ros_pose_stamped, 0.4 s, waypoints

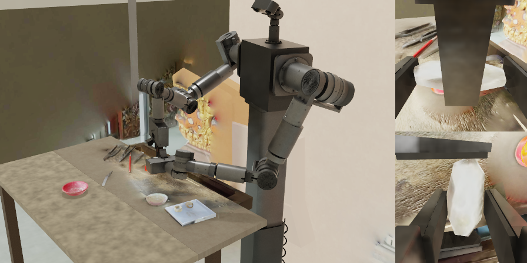R 490 -60 95, 1 -1 -100, -1 -100 1, 23. L 490 -57 86, -1 -98 -18, -100 1 1, 53. Camera 954 1673 859, -33 -88 -34, -94 35 0
right_pose: {position: {x: 0.4902, y: -0.0600, z: 0.0945}, orientation: {x: 1.000, y: -0.003, z: 0.007, w: 0.005}}
right_gripper: {position: 0.0228}
left_pose: {position: {x: 0.4904, y: -0.0573, z: 0.0865}, orientation: {x: 0.542, y: -0.543, z: 0.450, w: 0.457}}
left_gripper: {position: 0.0532}

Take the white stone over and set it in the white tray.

right_pose: {position: {x: 0.4897, y: -0.0589, z: 0.0944}, orientation: {x: 1.000, y: -0.003, z: 0.007, w: 0.005}}
right_gripper: {position: 0.0352}
left_pose: {position: {x: 0.4906, y: -0.0575, z: 0.0865}, orientation: {x: 0.541, y: -0.541, z: 0.451, w: 0.459}}
left_gripper: {position: 0.0440}
